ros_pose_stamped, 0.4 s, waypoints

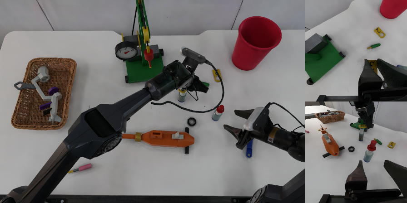R 286 -292 66, 56 65 -51, 76 -65 1, 62. L 430 -144 93, 42 -25 -87, -53 -85 -1, 27. Camera -8 -24 853, 43 1 -90, -1 -100 -2
right_pose: {position: {x: 0.2859, y: -0.2919, z: 0.0663}, orientation: {x: -0.787, y: -0.367, z: -0.452, w: 0.203}}
right_gripper: {position: 0.0616}
left_pose: {position: {x: 0.4303, y: -0.1445, z: 0.0928}, orientation: {x: 0.931, y: -0.266, z: 0.243, w: 0.065}}
left_gripper: {position: 0.0273}

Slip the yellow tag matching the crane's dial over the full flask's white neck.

right_pose: {position: {x: 0.2857, y: -0.2917, z: 0.0664}, orientation: {x: -0.787, y: -0.367, z: -0.452, w: 0.204}}
right_gripper: {position: 0.0620}
left_pose: {position: {x: 0.4292, y: -0.1435, z: 0.0876}, orientation: {x: 0.930, y: -0.265, z: 0.245, w: 0.065}}
left_gripper: {position: 0.0000}
